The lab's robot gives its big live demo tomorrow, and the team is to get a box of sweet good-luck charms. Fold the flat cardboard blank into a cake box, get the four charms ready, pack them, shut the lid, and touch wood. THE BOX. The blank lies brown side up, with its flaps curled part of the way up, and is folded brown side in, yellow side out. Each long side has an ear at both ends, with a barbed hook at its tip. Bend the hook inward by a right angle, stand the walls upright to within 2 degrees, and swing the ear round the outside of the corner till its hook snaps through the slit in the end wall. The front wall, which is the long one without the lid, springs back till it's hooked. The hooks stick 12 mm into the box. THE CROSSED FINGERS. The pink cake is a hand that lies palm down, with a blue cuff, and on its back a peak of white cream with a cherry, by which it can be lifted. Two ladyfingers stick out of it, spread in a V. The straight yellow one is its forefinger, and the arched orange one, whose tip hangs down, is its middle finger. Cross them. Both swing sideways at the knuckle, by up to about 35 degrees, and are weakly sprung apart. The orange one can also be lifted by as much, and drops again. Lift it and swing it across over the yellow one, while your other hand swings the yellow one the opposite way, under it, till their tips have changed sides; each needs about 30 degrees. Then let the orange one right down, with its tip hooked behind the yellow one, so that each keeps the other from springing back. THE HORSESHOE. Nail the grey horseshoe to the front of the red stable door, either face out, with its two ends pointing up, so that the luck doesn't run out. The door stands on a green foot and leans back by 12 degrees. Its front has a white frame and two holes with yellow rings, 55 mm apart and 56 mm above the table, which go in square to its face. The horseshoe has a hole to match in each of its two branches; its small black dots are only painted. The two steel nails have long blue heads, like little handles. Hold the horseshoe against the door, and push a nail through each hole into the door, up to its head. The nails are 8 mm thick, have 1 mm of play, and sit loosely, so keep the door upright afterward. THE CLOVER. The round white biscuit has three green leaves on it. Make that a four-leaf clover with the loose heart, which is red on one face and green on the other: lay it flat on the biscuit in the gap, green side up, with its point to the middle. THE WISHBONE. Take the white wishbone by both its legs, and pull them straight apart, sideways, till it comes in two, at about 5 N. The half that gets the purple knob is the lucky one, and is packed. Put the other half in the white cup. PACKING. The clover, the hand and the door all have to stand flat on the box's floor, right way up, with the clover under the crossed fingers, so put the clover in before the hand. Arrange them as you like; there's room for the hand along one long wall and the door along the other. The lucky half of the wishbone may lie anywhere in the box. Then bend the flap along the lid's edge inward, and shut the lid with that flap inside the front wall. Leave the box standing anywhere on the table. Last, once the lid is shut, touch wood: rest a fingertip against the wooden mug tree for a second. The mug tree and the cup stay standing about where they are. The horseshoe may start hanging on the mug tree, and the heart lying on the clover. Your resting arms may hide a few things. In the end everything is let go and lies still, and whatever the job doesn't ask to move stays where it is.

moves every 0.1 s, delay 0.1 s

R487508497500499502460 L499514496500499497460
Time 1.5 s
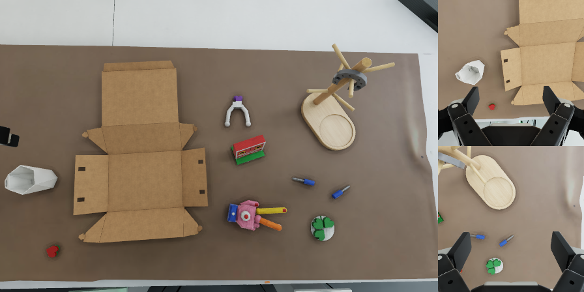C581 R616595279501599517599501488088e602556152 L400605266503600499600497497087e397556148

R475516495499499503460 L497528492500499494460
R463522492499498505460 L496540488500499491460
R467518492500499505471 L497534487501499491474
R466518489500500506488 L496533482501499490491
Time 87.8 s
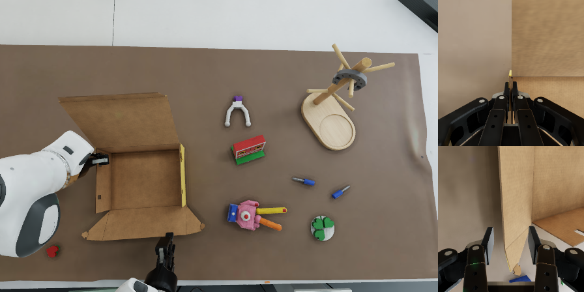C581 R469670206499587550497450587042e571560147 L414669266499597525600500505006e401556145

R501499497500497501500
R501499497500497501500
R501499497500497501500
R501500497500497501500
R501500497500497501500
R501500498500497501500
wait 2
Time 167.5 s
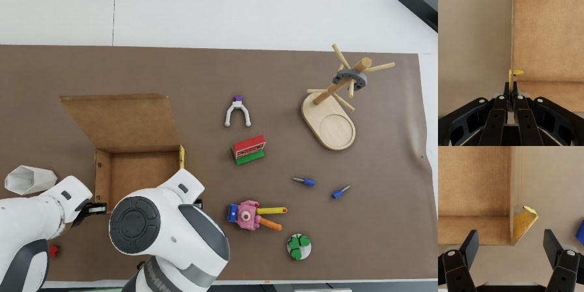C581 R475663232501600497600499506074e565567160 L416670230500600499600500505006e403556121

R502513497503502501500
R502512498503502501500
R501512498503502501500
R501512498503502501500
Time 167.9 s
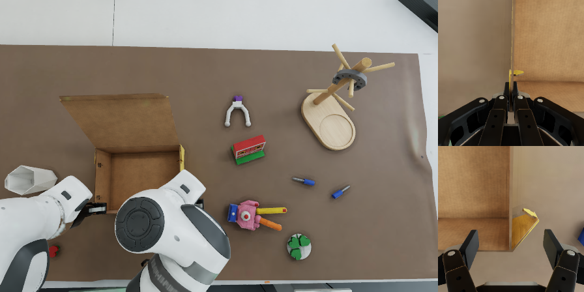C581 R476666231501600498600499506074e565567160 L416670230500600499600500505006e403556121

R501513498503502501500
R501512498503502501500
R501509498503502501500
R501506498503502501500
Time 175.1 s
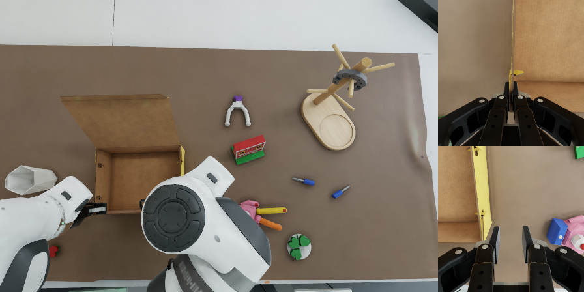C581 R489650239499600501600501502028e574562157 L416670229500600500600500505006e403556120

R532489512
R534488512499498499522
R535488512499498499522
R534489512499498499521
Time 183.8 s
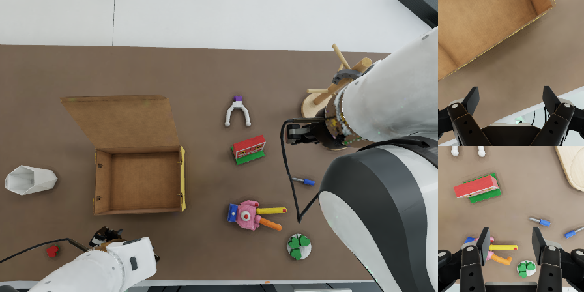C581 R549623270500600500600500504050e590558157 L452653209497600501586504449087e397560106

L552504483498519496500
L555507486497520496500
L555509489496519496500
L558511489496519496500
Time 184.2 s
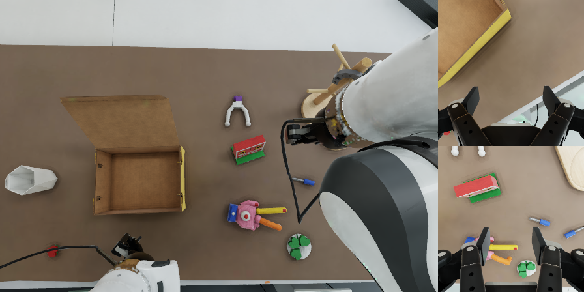C581 R549623270500600500600500504050e590558157 L463652204496600504575505434087e397560106

L560511490495520496500
L558511490495519496500
L558511489495520496500
L559511489496520497500
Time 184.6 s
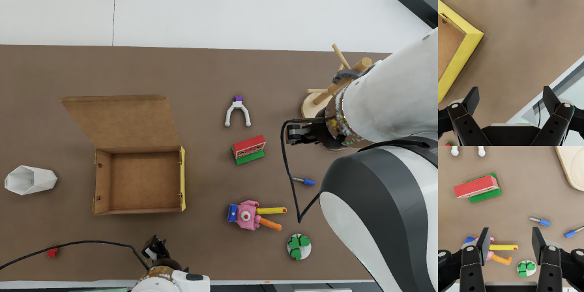C581 R549623270500600500600500504050e590558157 L476654200497600503562504422087e399558113

L556510490496519497500
L556510490496520498500
L556510491497521499500
L553510493497520499500
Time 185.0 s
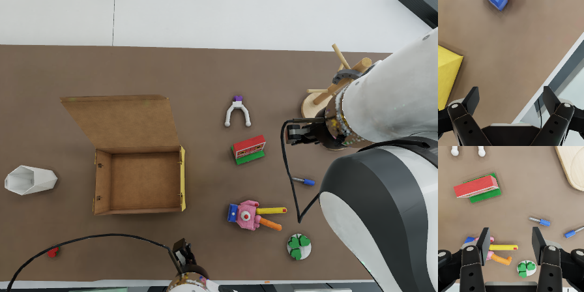C581 R549623270500600500600500504050e590558157 L490655196499600502547503412087e403556120

L555511492497520499500
L557512491497521498500
L555511491497520498500
L556513491497521498500
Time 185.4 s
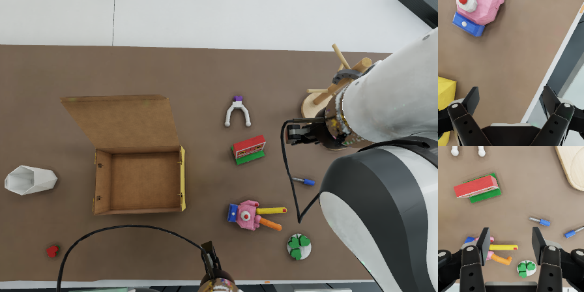C581 R549623270500600500600500504050e590558157 L503656193498600503530503405087e407556129

L557513492496521499500
L555514493496520499500
L557516495496520498500
L558518496495521498500
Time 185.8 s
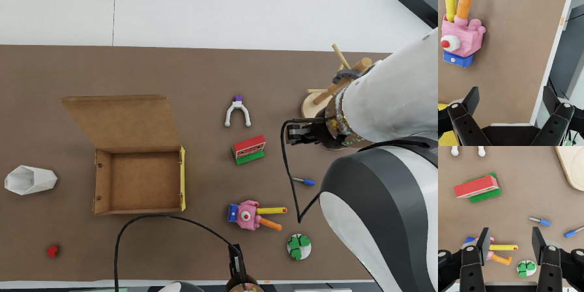C581 R549623270500600500600500504050e590558157 L516658191498600504512504401087e413557139

L555518496495520498500
L556520497495520499500
L557522499495521499500
L554522499495520499500
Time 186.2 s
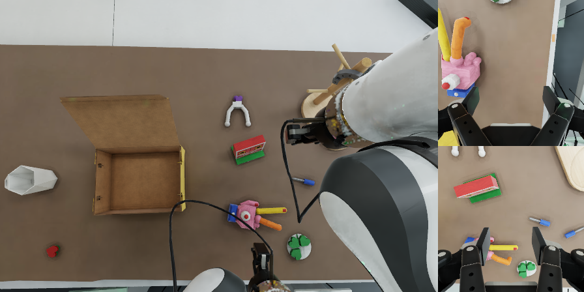C581 R549623270500600500600500504050e590558157 L529662191499600504493504400087e421561151

L554523500495520500500
L553524502495520500500
L551524502495519500500
L551525503495520500500
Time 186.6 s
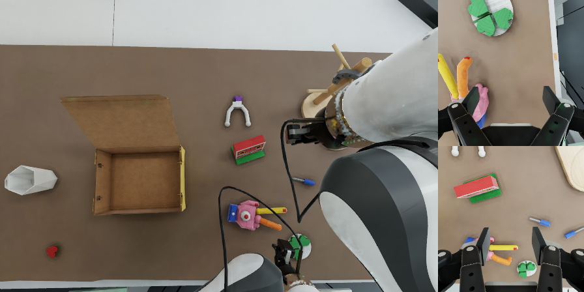C581 R549623270500600500600500504050e590558157 L542667192500600504475504403087e430567162

L551526503495520501500
L548524503495519501500
L539520501496514500500
L534518501496512500500
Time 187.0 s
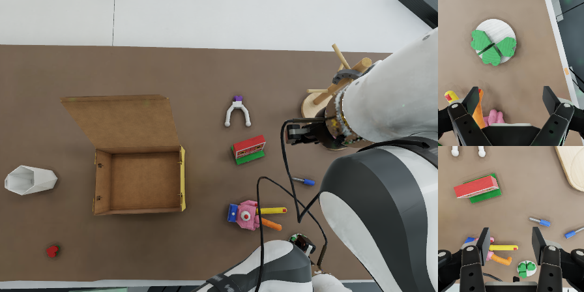C581 R549623270500600500600500504050e590558157 L554672194500600503458503409087e439576169

L529516501496511500500
L527513501497510500500
L525512500497509500500
L522512499497508500500
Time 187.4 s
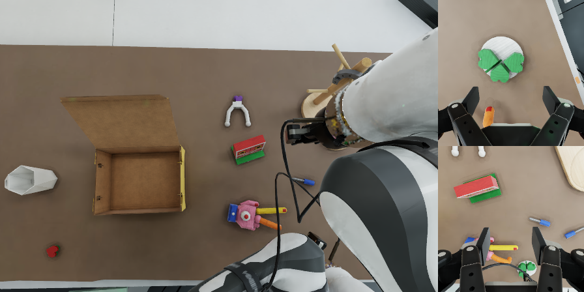C581 R549623270500600500600500504050e590558157 L560675195500600503450502413087e445582171

L520512498497508500500
L518512498497507500500
L517512498497507500500
L517512498497506500500
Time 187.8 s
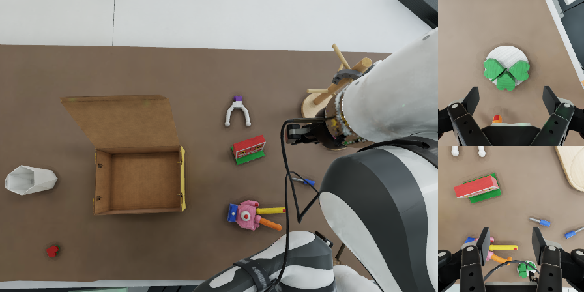C581 R549623270500600500600500504050e590558157 L564676196500600503446502416087e448586172

L515511498497506500500
L513510498497505500500
L510509497497504500500
L508509497497503500500
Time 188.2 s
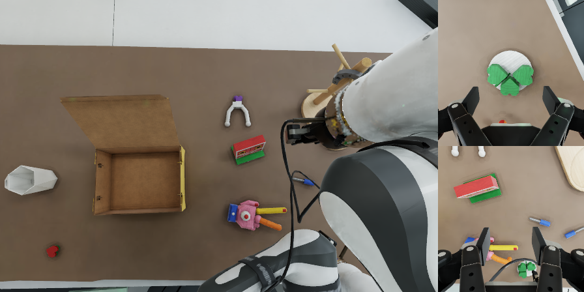C581 R549623270500600500600500504050e590558157 L566677196500600502443502418087e450588172

L507508497497503500500
L506508497497503501500
L506508496497503501500
L507508496497503500500
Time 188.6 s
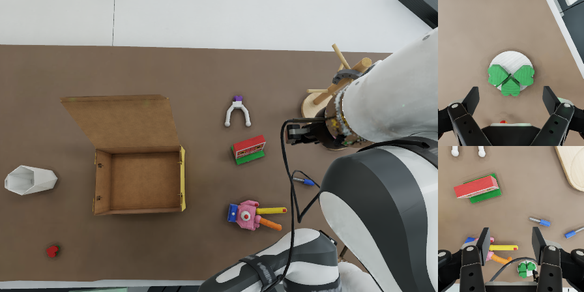C581 R549623270500600500600500504050e590558157 L566677196500600502443502418087e450589172

L507508496497502500500
L507508496497502500500
L507508496497502500500
L507508496497502500500
L507509496497502500500
L507509495497503500500
L506508496497502500500
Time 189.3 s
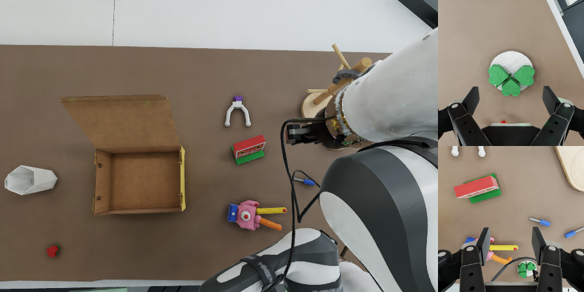C581 R549623270500600500600500504050e590558157 L567677196500600502443501418087e451589172

L505506497498502500500
L504505497
L504504497
L504504497
L504504497
L504504498
L503504498
L503504498
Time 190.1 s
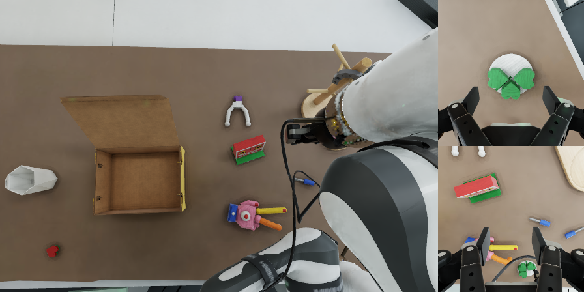C581 R549623270500600500600500504050e590558157 L567678196499600501442501418087e451590173

L503504498
L503503498
L503503498
L502511498
L502517498
L502521498
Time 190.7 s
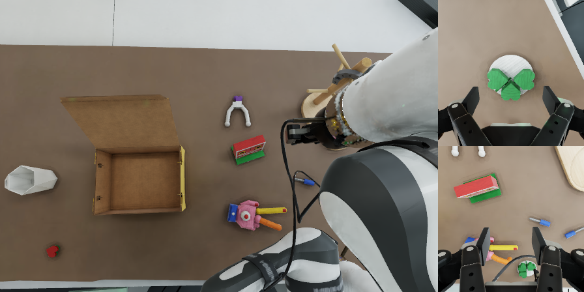C581 R549623270500600500600500504050e590558157 L567679196499600501442500419087e452591173

L503519498
L504517499
L505514500
L504513500
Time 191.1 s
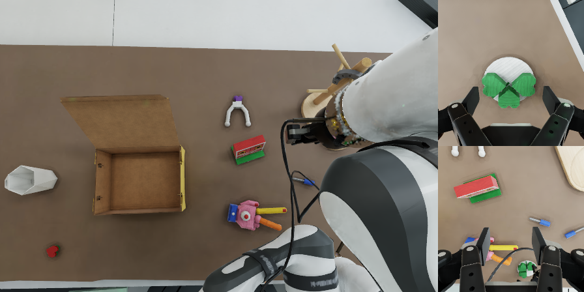C581 R549623270500600500600500504050e590558157 L567684195498600500442499419087e453593173

L504512500
L504512499
L503512499
L503509499
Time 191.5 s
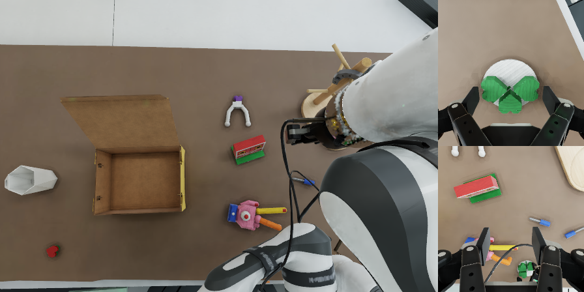C581 R549623270500600500600500504050e590558157 L567687196498600500442499419087e453594174

L503507499
L502505499
L502504499
L502503498
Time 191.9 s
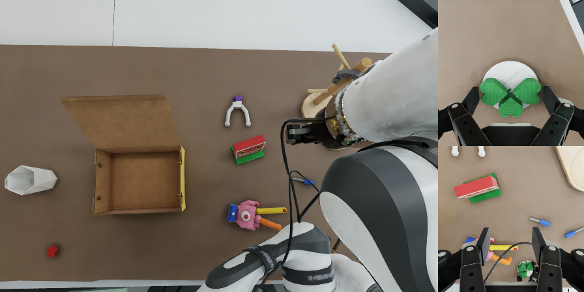C581 R549623270500600500600500504050e590558157 L567688195498600500442499419087e454594174

L502503498
L502503498
L502503499
L502503499
L501503499
L500503499
L500503499
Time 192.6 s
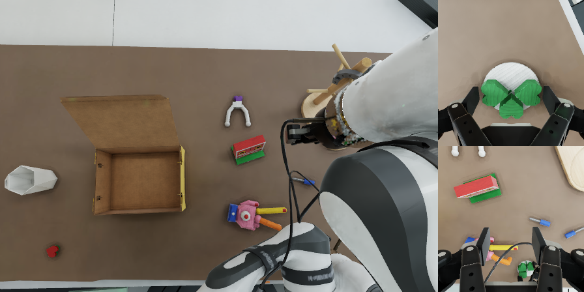C581 R549623270500600500600500504050e590558157 L568688195499600500441499419087e454594174

L499503499
L499502499
hold
hold
hold
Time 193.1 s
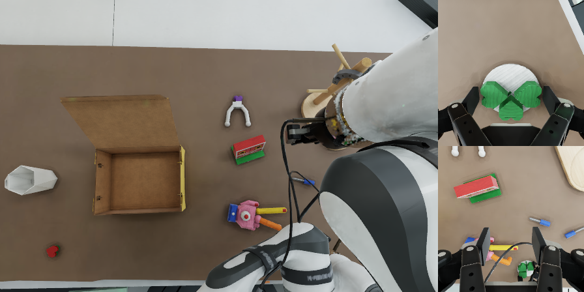C581 R549623270500600500600500504050e590558157 L568689195499600500441499419087e454594174

hold
hold
L498499501
L498498501
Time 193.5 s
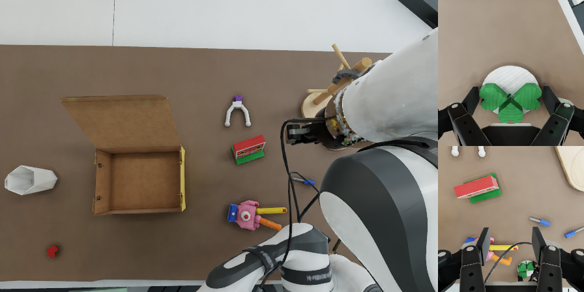C581 R549623270500600500600500504050e590558157 L568689195499600500441500419087e454594174

L498498501
L498498501
L498498501
L499498500
L499498499
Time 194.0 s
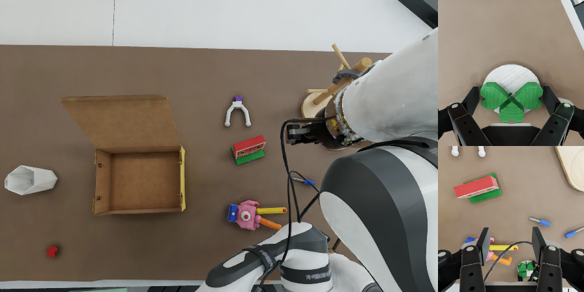C581 R549623270500600500600500504050e590558157 L568690195500600500441500419087e454594174

L499498499
L499498499
L499498499
L499499499
L499499499
hold
L499499499500500500460
L500500499500500500460
L500500499499500500460
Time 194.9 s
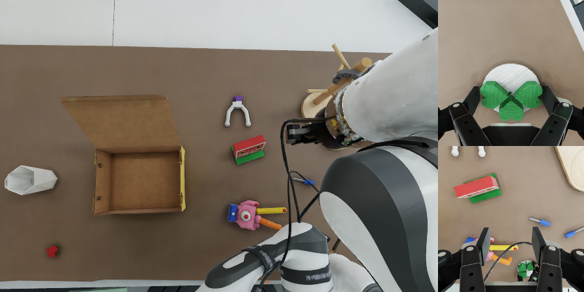C581 R549623270500600500600500504050e590558157 L568689195500600500441500419081e453594174

L500500499499500500460
L500500499499500500460
L500500499499500500460
hold
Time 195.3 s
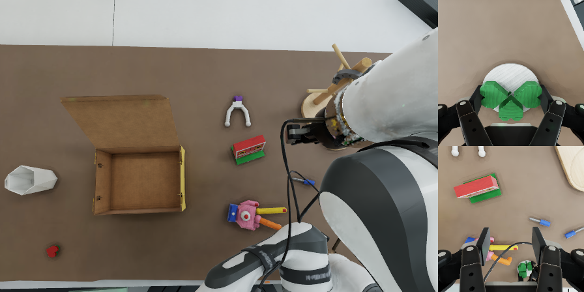C581 R549623270500600500600500504050e590558157 L568689195500600500441500419076e453593174

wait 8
L500485499
L500470499
L492461498500495500490
L484457497500491501490
L471463494500483501490
L459472491499477501490
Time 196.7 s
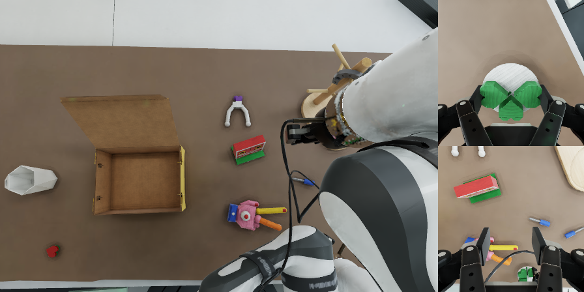C581 R549623270500600500600500504050e590558157 L567680195501600500443501418076e450589173

L450480489499473502490
L447483490500471501490
L447484490501470500490
L448483490501470500490
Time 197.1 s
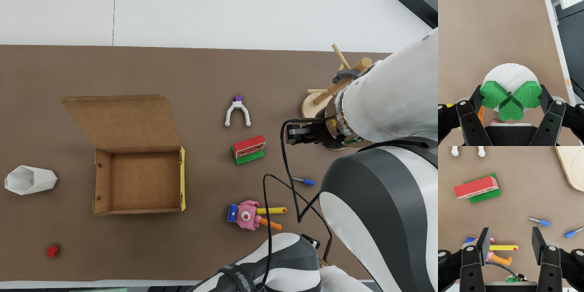C581 R549623270500600500600500504050e590558157 L555673193499600499464499407076e441579169

L448483491501470500490
L449482493502470499490
L450481496502470499490
L451481498502469499490
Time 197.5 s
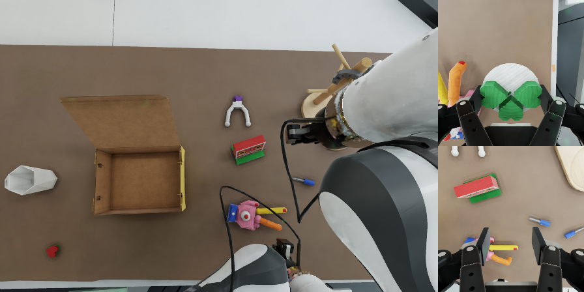C581 R549623270500600500600500504050e590558157 L541669191499600498491498400076e431568162

L451480501502469499490
L453480504502469498490
L454479507502470498490
L454479509502470498490
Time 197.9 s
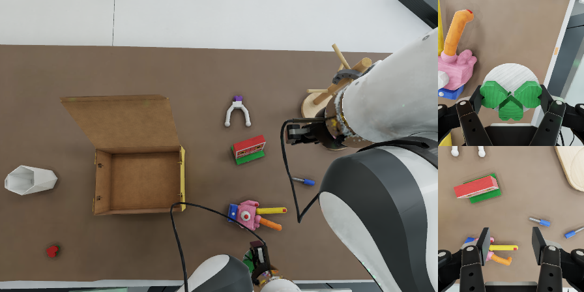C581 R549623270500600500600500504050e590558157 L527666191498600498519499402076e422561153

L455479510502470498490
L456478511502470498490
L457478512502470498490
L457478512502470498490
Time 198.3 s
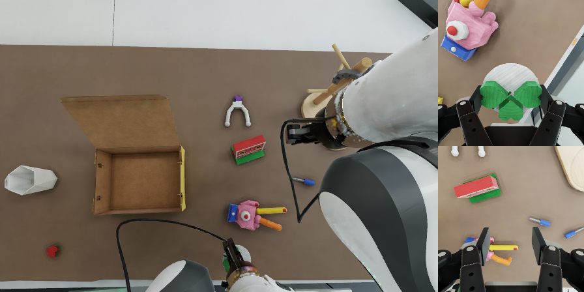C581 R549623270500600500600500504050e590558157 L514662195498600499545500410076e414557143

L457478512501469498490
L456478511501470498490
L457479512501470498490
L458479513501470498490
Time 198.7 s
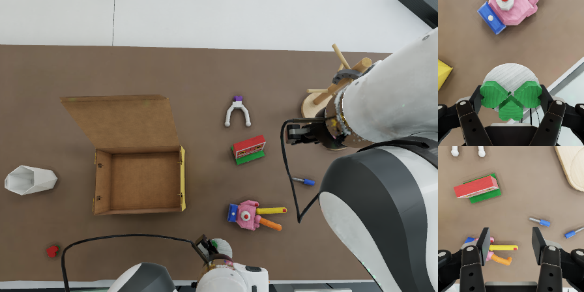C581 R549623270500600500600500504050e590558157 L501658200499600500568501426076e408556135

L460481515500470499490
L461482517500470499490
L464485519500470498490
L466487521500470498490
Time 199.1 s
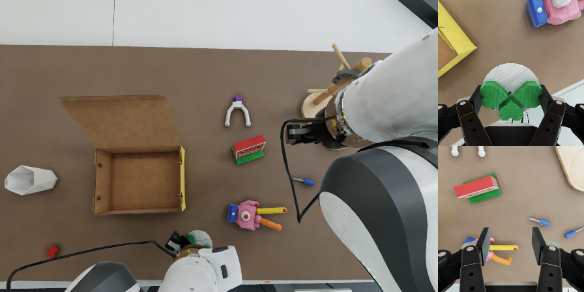C581 R549623270500600500600500504050e590558157 L488655207498600500585502448076e404555128

L468489523500470498490
L469490525500471498490
L471491527499471498490
L471491529500471498490
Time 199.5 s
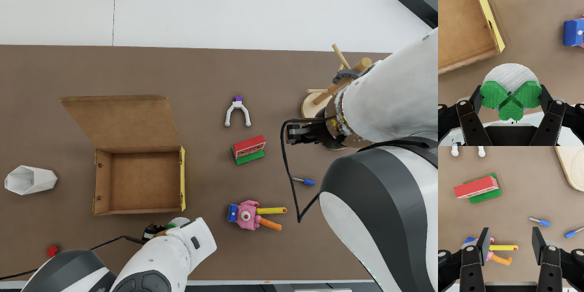C581 R549623270500600500600500504050e590558157 L477655215498600500596502474076e403555127

L472492530500470498490
L473493531500470498490
L474494533500471498490
L476495534500472499490
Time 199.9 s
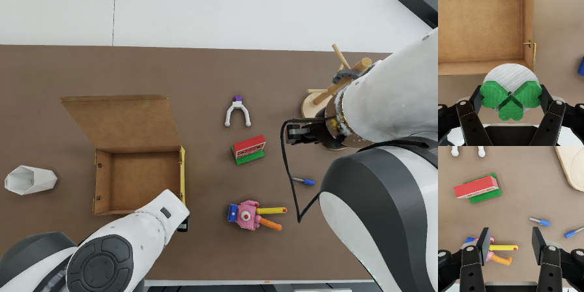C581 R549623270500600500600500504050e590558157 L466655225499600500600501502076e403555128

L485496527500479499490
L490496526500482499490
L493496526500483499490
L494496527501484499490
